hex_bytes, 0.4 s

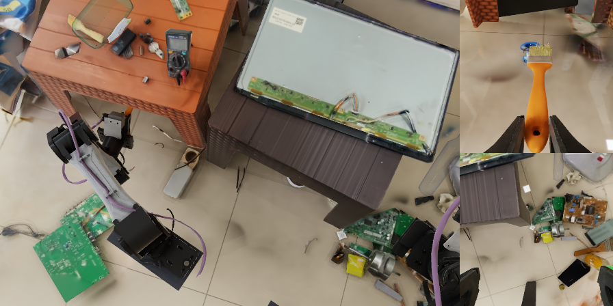R 348 745 29, 25 89 37, 82 1 -57, 90. L -324 1261 443, 24 29 93, 97 -1 -25, 18. Camera 1021, 0 97 25, 100 0 0

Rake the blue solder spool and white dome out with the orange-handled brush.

8008008008008008000008287E389582D7FF7FEF3A
